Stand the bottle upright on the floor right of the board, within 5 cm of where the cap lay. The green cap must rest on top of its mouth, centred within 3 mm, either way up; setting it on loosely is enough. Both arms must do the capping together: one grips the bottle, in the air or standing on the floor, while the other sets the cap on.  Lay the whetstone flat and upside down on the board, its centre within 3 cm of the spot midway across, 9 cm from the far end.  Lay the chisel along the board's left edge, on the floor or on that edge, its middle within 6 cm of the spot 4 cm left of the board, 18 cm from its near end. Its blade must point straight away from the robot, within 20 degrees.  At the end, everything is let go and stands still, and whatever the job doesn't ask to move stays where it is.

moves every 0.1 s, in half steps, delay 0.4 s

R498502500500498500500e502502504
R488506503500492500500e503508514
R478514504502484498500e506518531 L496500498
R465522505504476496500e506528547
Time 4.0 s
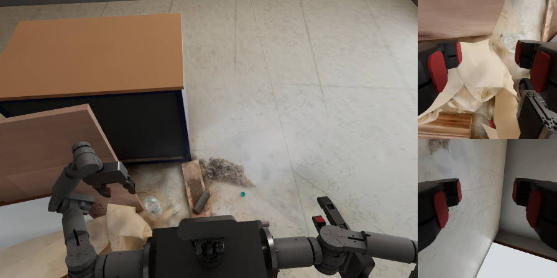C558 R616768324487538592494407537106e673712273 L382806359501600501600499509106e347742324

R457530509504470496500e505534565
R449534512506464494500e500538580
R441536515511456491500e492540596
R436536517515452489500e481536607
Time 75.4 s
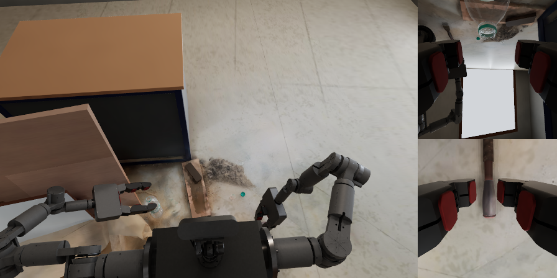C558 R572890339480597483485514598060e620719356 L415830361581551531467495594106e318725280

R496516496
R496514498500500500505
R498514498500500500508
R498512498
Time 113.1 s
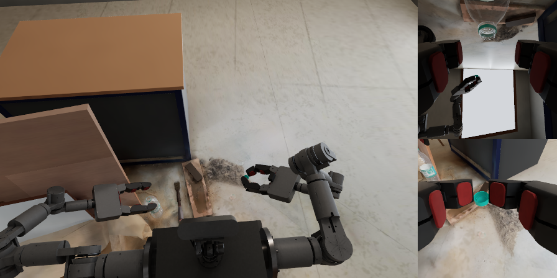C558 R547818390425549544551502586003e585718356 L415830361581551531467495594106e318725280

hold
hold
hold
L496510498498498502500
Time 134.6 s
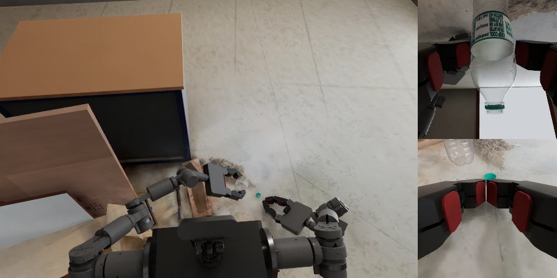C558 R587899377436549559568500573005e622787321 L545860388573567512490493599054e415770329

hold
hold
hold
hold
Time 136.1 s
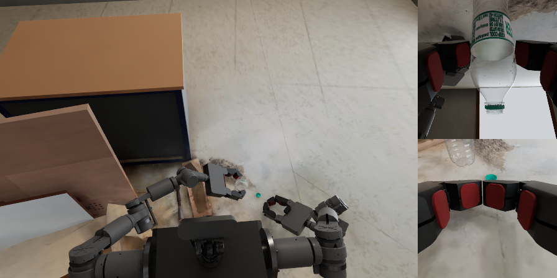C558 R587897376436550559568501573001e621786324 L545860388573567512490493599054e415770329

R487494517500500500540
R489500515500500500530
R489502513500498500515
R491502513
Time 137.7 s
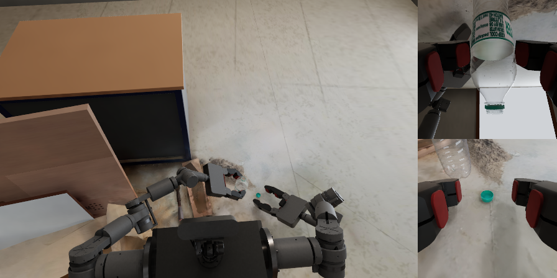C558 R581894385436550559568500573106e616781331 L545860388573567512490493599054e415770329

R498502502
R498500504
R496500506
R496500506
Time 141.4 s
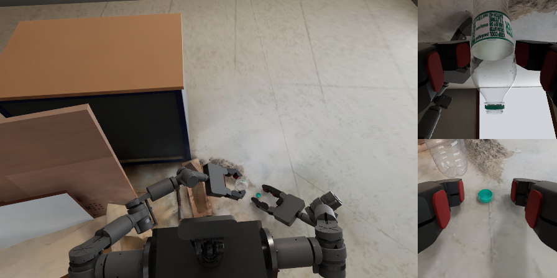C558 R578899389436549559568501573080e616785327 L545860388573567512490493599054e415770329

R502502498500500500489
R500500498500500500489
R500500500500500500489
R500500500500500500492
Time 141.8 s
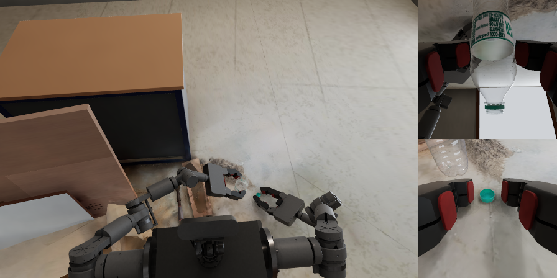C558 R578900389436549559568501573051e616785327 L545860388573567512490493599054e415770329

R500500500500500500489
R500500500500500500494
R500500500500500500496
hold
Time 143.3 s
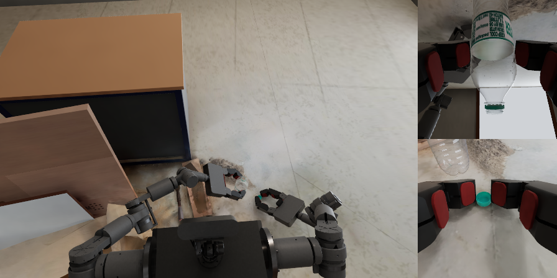C558 R578900388436550559568501573006e616785327 L545860388573567512490493599054e415770329

R500498500e498498502
R500490500e495494510
R500488500e495492512
R500492502e498496506
hold
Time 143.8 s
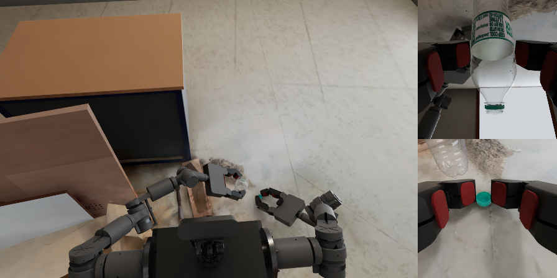C558 R578899388436550559568501573006e616784328 L545860388573567512490493599054e415770329

hold
hold
hold
R500500500500500500540
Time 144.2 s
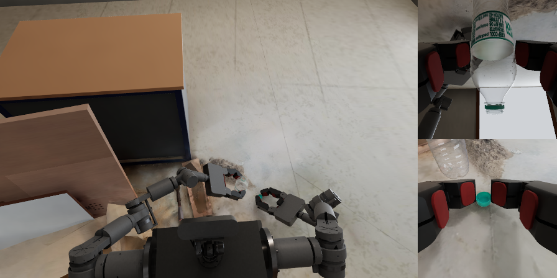C558 R578898388436550559568501573006e615783329 L545860388573567512490493599054e415770329

R500500500500500500540
R498500500500500500540
R500500500500500500540
R500500500500500500540
R500500500500500500523
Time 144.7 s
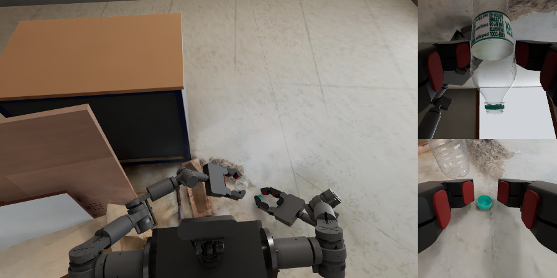C558 R578898388436550559568501573041e615783329 L545860388573567512490493599054e415770329

R500500500500500500507
hold
hold
hold
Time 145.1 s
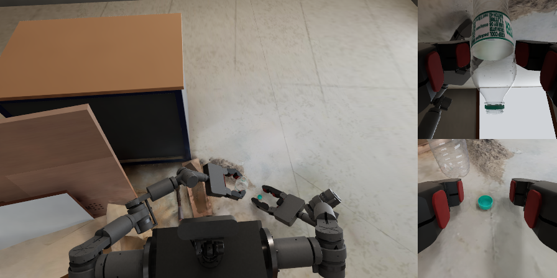C558 R578898388436550559568501573103e615783329 L545860388573567512490493599054e415770329

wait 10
R503506492e503506492
R508516481e510516479
R510520479e512516475
R507512487e507508487
R502502496
hold
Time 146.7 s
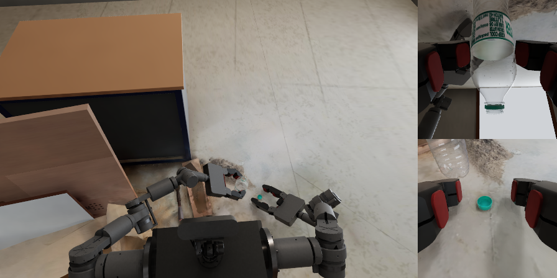C558 R578898387436549559568501573106e615784329 L545860388573567512490493599054e415770329

hold
hold
hold
R502502498e500502498
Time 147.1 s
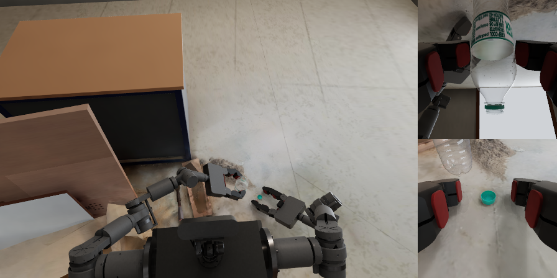C558 R579899385436549559568501574106e616785326 L545860388573567512490493599054e415770329

R504500496e502502496
R504500494e502500498
R504500496e502500498
hold
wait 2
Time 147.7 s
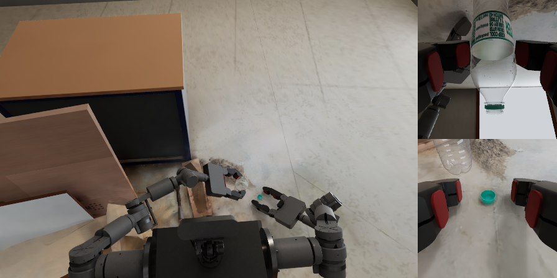C558 R579899385436549559568501573106e617786326 L545860388573567512490493599054e415770329

hold
R500500500500500500495
R500500500500500500495
R500500500500500500489
R500500500500500500489
R498500500500500500489
R500500500500500500489
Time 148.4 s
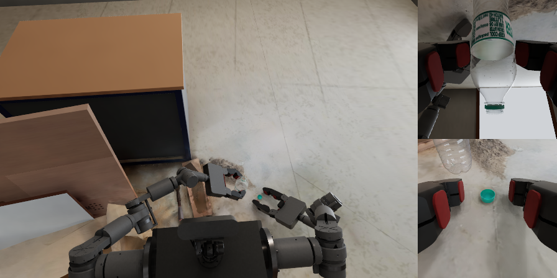C558 R580899385436549559568501573097e617786326 L545860388573567512490493599054e415770329

R500500500500500500489
R500500500500500500489
R500500500500500500490
R500500500500500500489
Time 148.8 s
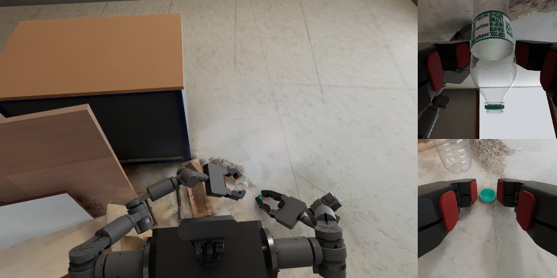C558 R580900385436549559568501573061e617786326 L545860388573567512490493599054e415770329

R500500500500500500492
R498500500500500500489
R500500500500500500495
hold
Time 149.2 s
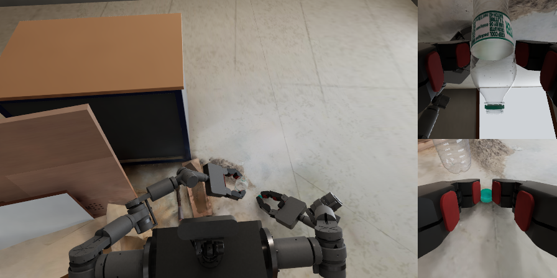C558 R580900385436549559568501573024e617786326 L545860388573567512490493599054e415770329

hold
hold
hold
hold
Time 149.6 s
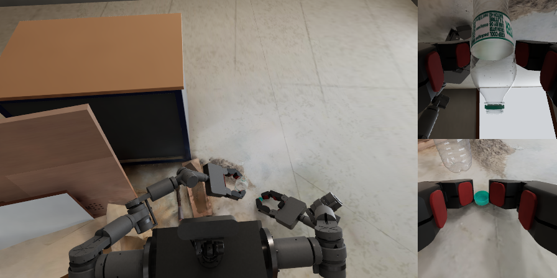C558 R580900384436550559568501573004e617786326 L545860388573567512490493599054e415770329

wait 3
R500490500
R500478500
R500484502
R498494502
hold
hold
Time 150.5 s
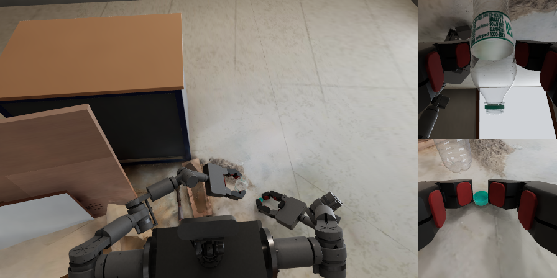C558 R581899384437550559569501573003e616785326 L545860388573567512490493599054e415770329

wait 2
R500500500500500500540
R500500500500500500540
R500500500500500500540
R500500500500500500540
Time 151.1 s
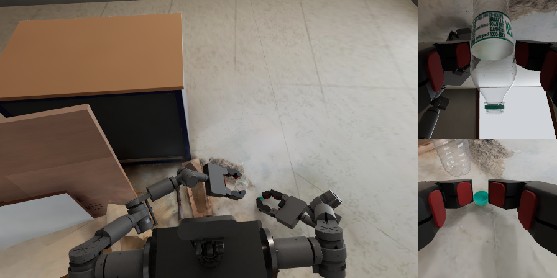C558 R580897385436550559568501573003e616784328 L545860388573567512490493599054e415770329

R500500500500500500540
R500500500500500500524
R500500500500500500508
hold
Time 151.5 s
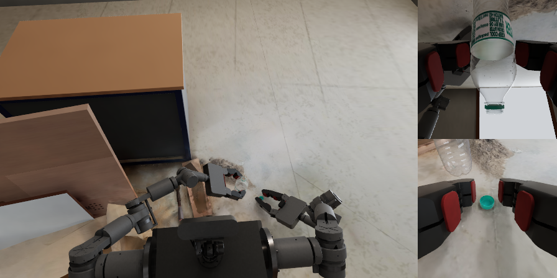C558 R580897384436550559568501573074e616784328 L545860388573567512490493599054e415770329

hold
hold
hold
hold
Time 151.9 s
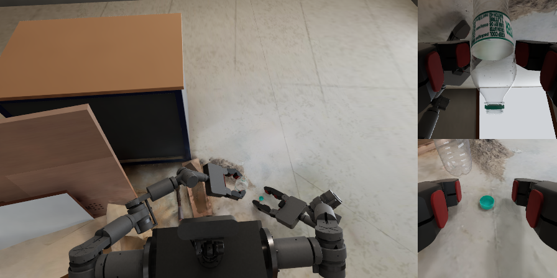C558 R580897384436550559568501573106e616784328 L545860388573567512490493599054e415770329

hold
hold
R504506494e505506492
R513518485e514514475
R514520481e516516473
R511512489e509508485
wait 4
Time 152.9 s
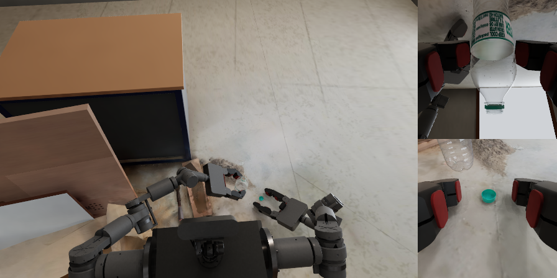C558 R581899382436549559568501574106e618786324 L545860388573567512490493599054e415770329

R498500500e498500502
R498500502e498500502
R498500504e498500502
Re498500500
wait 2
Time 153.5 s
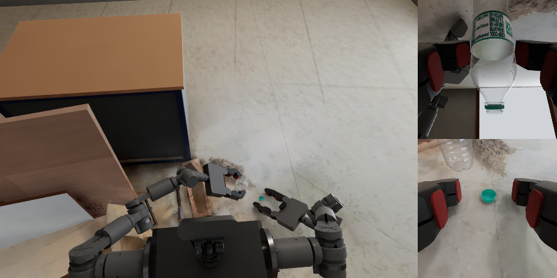C558 R581899382436549559568501574106e618786324 L545860388573567512490493599054e415770329

hold
hold
Re498500500
R498500502e498500502
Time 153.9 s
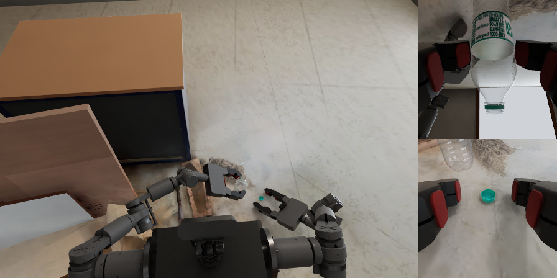C558 R581899382436549559568501574106e618786324 L545860388573567512490493599054e415770329

Re498500502
Re498500502
hold
hold
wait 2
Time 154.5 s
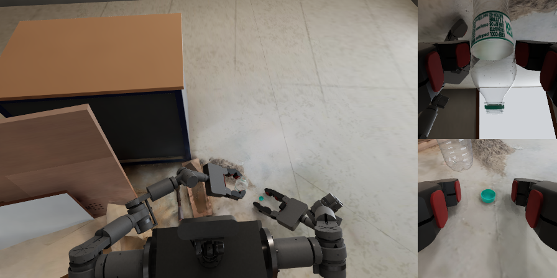C558 R582899382436549559568501573106e618786324 L545860388573567512490493599054e415770329

R500502500500500500495
R500502500500500500495
R500500500500500500489
R500500500500500500489
R498500500500500500489
R500500500500500498489
R498500500500500500489
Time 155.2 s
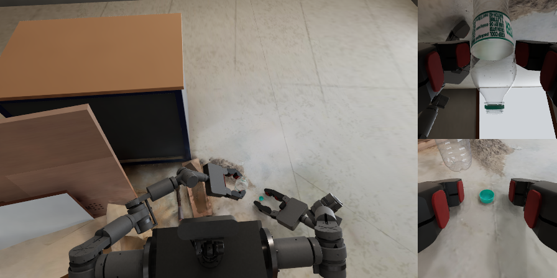C558 R582899383436549559568501573084e618786324 L545860388573567512490494599054e415770329

R498500500500500500489
R500500500500500500489
R500498502502500500489
R500500500502500500492
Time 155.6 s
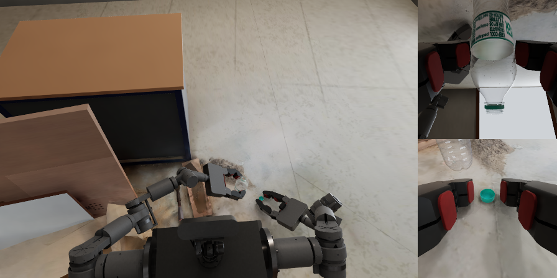C558 R582900382436550559568501573052e617786324 L545860388573567512490494599054e415770329

R500500500500500500489
R500500500500500500493
R498498500500500500496
R498498500
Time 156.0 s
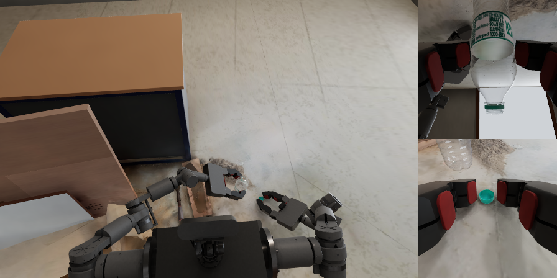C558 R581900382436550559568501573031e617786324 L545860388573567512490494599054e415770329

hold
hold
hold
R500500500500498500505
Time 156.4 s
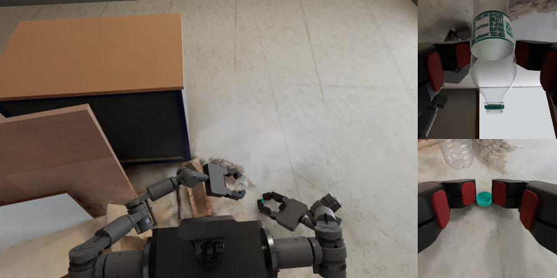C558 R582900382436550559568501573010e617787324 L545860388573567512490494599054e415770329

hold
hold
hold
hold
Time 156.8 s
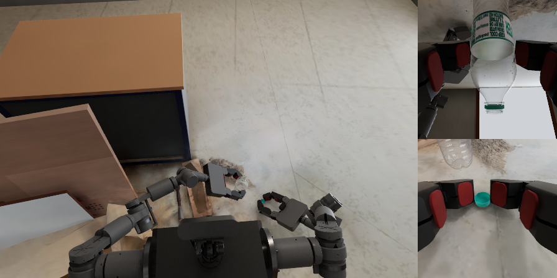C558 R582900382437550559568501573004e617787324 L545860388573567512490494599054e415770329

hold
R498494502e498496506
R491478507500496500500e492484523
R487454517500488498500e486466545
R482428523500484498500e483448563
R482410523500484500500e480432571
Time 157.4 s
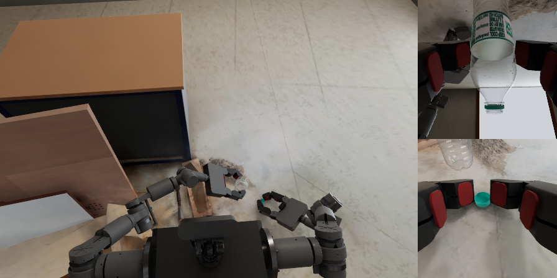C558 R581900382436550559568501573004e617786325 L545860388573567512490494599054e415770329

R486390523498484500500e478418574
R492376523498486498500e476406572
R492368525500488498500e479400565
R495372516500492500500e482404551
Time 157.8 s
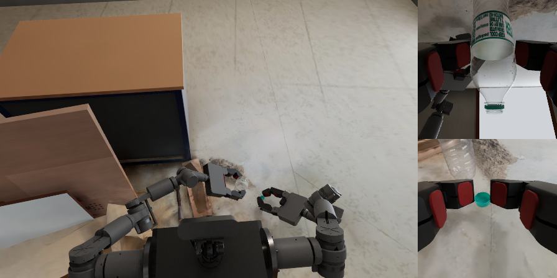C558 R579889385432551553562500579004e614777335 L545860388573567512490494599054e415770329

R497384512e485416537
R497408508500498502500e488434525
R496444504e495460514
R498478502e498484506
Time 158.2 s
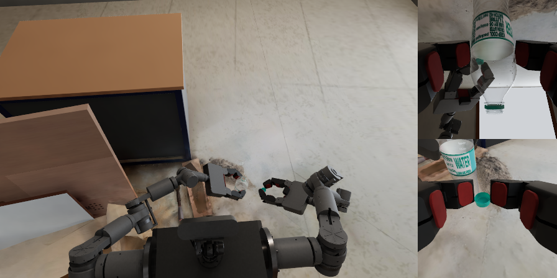C558 R578864389428552546554501584003e610759348 L545860388573567512490494599054e415770329

R500496500
hold
hold
hold
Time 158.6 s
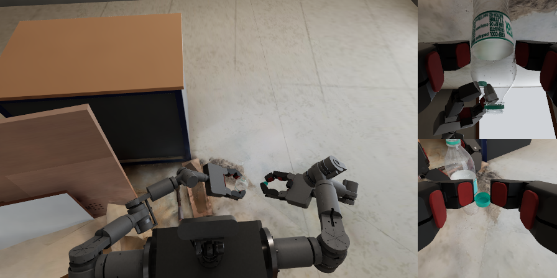C558 R577848391427551545553501585003e608747354 L545860388573567512490494599054e415770329

R492490503e492490503
R469462510e473466512
R443426515500498502500e452432518
R424396516e436406517
R415380507502498502500e427390508
R416376497504496502500e426386496
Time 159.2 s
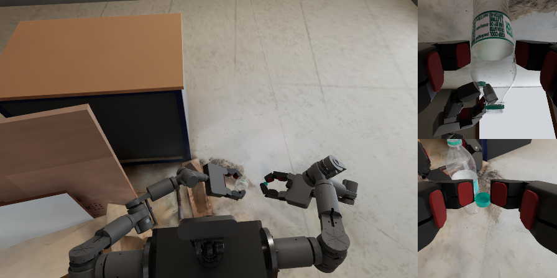C558 R576847391427552545553502585003e605744354 L545860388573567512490494599054e415770329

R425386486e433396487
R443408483504498500500e443414481
R465442487e463446485
R486476497e483476493
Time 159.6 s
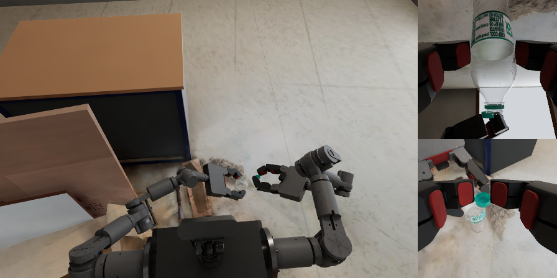C558 R561825393426551544552502585003e593726357 L545860388573567512490494599054e415770329

R496496500
hold
hold
hold
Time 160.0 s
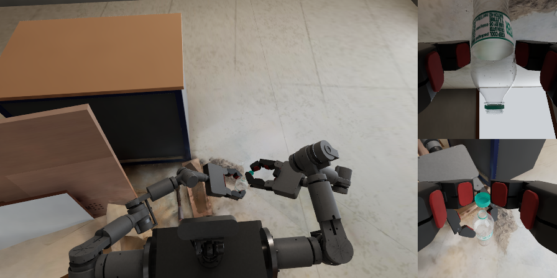C558 R550808391425549544551500586003e583711354 L545860388573567512490494599054e415770329

R488532503e492520503
R459594509e481560507
R451608508e479570506
R474558502e488536501
R496514500
hold
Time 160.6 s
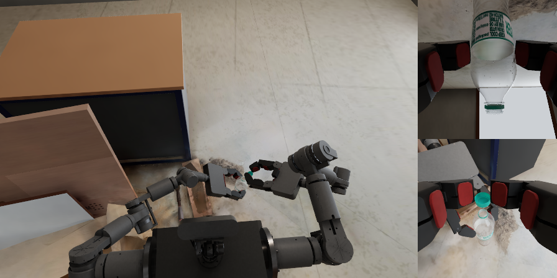C558 R548814391425549544551500586003e582713354 L545860388573567512490494599054e415770329

hold
hold
R500500504500500500508
R500500504
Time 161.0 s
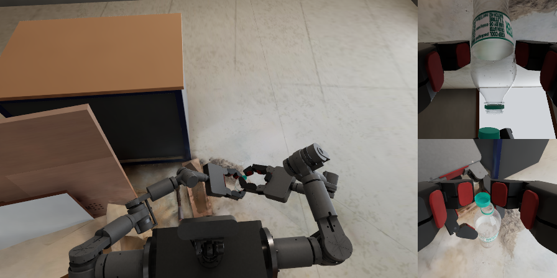C558 R543825391425550544551501586003e580721355 L545860388573567512490494599054e415770329

R500500504
R500500504
hold
hold
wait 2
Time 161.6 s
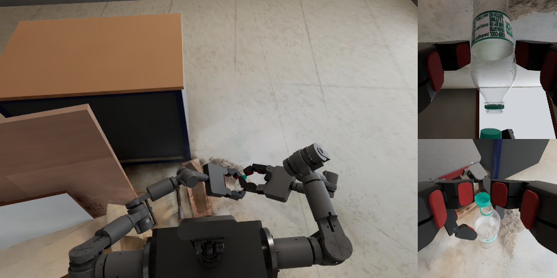C558 R543825392425550544551501586003e580721355 L545860388573567512490494599054e415770329

Re498498500
R500500502e498498500
Re498498500
Re498498500
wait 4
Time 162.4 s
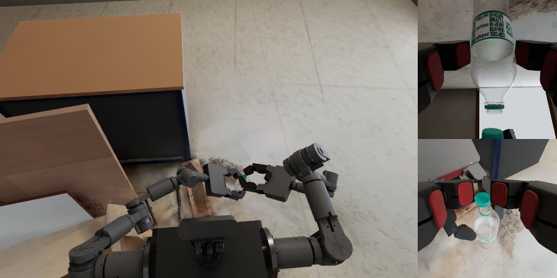C558 R543825392425550544551501586003e580721355 L545860388573567512490494599054e415770329

R500500500500500500540
R500500500500500500540
R500500500500500500540
R500500500500500500540
R500500500500500500540
R500500500500500500523
R500500500500500500507
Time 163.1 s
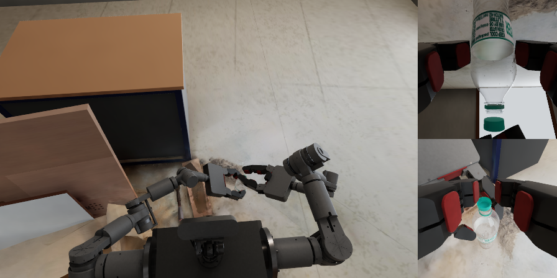C558 R543825392425550544551501586056e580721355 L545860388573567512490494599054e415770329

hold
hold
hold
hold
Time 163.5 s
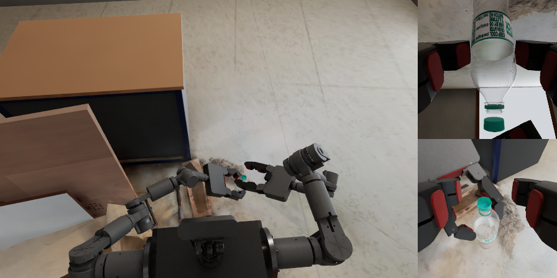C558 R543825392425550544551501586106e580721355 L545860388573567512490494599054e415770329

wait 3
R492502499500500504500e504510502
R472504498503502514500e520538506
R458504499508506529500e539576509
R463502505513512539500e560610505
R494498520519522540500e571628492
R536494531523532536500e576630476
R576494532526536526500e577622464
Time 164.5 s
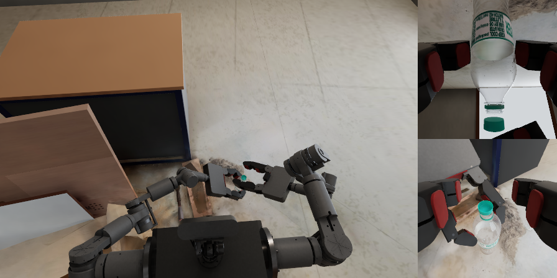C558 R539825393422543546552503585106e583727355 L545860388573567512490494599054e415770329

R602496526525536516500e572604458
R601498518521532508500e557578458
R566500507514520503500e534546473
R528500502506508500500e515520487
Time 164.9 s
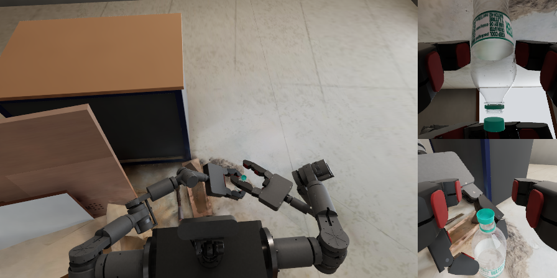C558 R541824397424514563564506576106e597751353 L545860388573567512490494599054e415770329

R504500498
hold
hold
hold
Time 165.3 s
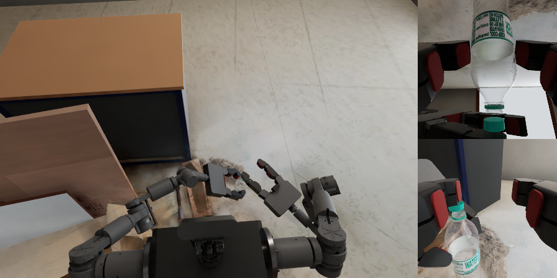C558 R557824400436501577577502564106e607766346 L545860388573567512490494599054e415770329

R500504500e500504498
R500514500e500512494
R498516500e501512492
R498510500e500508496
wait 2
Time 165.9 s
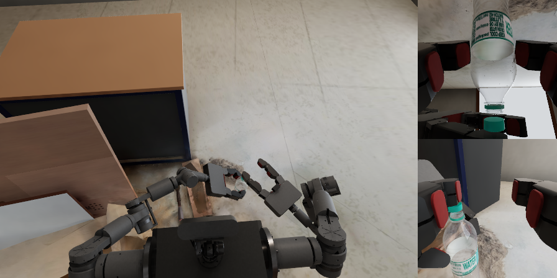C558 R557824400436500577577501564106e608766346 L545860388573567512490494599054e415770329

hold
hold
Re500502498
R500502500e500502498
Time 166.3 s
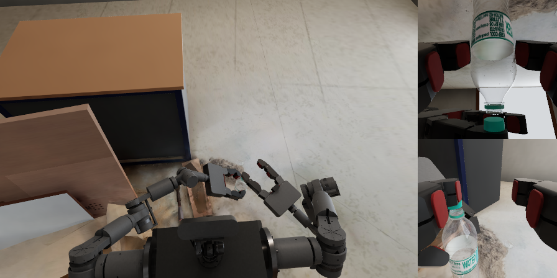C558 R557825400436500577577500564106e608767345 L545860388573567512490494599054e415770329

Re500504498
Re500502498
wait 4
R500502500e500502498
Re500504498
Re500502498
Re500502498
hold
hold
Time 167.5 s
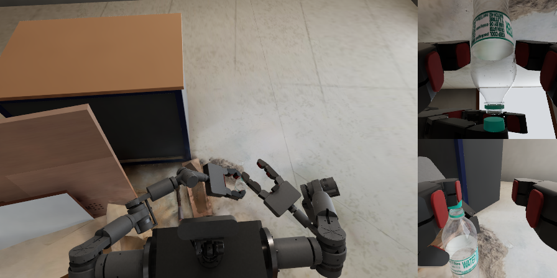C558 R557825400436500577577501564106e608768345 L545860388573567512490494599054e415770329

hold
hold
R500502500e500502498
Re500504498
R500502500e500502498
Re500502498
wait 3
